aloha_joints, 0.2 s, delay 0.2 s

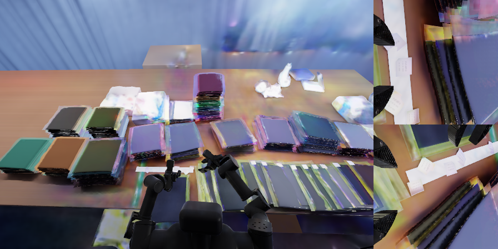R joints -41 -21 39 -88 3 53 56, 551 -35 75, 24 59 -78, 93 -38 0, 67. L joints -13 20 -9 -117 60 74 43, 507 176 72, 66 -8 -74, -11 -99 1, 64. Camera -78 28 1266, 67 4 -74, 3 -100 -3
[-0.219, 0.355, -0.155, -2.037, 1.048, 1.286, 0.758, 0.61, -0.714, -0.371, 0.683, -1.544, 0.049, 0.919, 0.978, 0.64]

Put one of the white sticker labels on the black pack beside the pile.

[-0.219, 0.360, -0.158, -2.037, 1.059, 1.281, 0.764, 0.61, -0.799, -0.316, 0.745, -1.397, 0.063, 0.851, 1.011, 0.61]
